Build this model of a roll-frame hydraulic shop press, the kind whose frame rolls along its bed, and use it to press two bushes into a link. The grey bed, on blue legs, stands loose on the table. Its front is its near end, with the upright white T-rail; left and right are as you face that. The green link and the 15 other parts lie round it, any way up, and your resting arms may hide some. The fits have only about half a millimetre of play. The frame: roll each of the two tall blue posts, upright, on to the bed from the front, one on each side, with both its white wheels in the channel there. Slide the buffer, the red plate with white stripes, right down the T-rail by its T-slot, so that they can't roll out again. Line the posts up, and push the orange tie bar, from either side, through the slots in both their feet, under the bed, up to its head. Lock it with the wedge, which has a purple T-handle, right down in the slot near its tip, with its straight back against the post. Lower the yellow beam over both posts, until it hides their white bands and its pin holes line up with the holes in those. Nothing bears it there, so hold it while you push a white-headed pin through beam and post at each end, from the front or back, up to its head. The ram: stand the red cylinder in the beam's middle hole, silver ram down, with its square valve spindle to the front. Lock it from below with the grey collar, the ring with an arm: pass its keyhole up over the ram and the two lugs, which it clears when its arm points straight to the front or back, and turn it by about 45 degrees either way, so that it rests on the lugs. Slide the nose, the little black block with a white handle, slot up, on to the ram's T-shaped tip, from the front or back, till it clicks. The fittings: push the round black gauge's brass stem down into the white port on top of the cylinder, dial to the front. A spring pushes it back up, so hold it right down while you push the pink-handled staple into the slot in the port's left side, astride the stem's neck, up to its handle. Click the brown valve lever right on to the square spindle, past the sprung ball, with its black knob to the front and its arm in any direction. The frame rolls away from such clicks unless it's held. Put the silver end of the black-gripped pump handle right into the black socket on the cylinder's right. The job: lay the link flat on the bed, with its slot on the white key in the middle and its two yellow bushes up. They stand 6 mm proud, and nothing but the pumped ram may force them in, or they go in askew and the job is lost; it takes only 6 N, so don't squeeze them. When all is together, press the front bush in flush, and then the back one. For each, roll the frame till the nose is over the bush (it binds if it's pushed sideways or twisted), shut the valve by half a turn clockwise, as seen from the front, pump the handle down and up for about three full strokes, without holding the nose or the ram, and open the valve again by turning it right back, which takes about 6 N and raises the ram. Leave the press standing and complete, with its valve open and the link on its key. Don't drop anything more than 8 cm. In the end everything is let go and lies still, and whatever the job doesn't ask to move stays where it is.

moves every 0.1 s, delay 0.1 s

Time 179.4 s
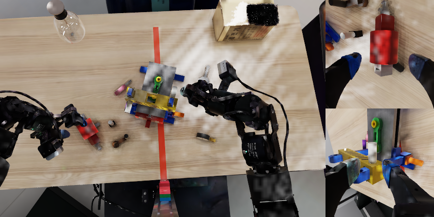C577 R516647298440569540569570483029e559623224 L440669277547588492417542463065e421599233

L498499501
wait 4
L505510499
L508517498499500500500
L511518497
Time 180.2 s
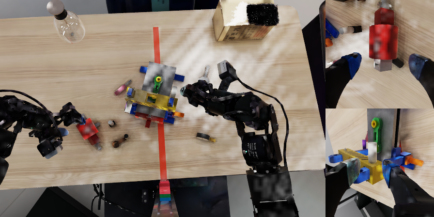C577 R516647298440569540569570483029e559623224 L439671278546589494417541462065e421600234

L511516496
L510514496e505501507
L509512496e504499507
L504508497499502501500
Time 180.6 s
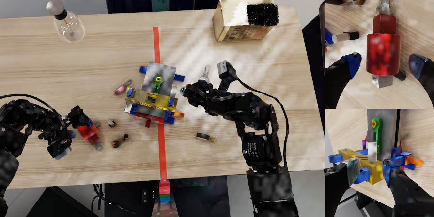C577 R516647298440569540569570483029e559623224 L442676276547588492417541462065e423601235

L505505502
L507506501
L507508499
L507508498
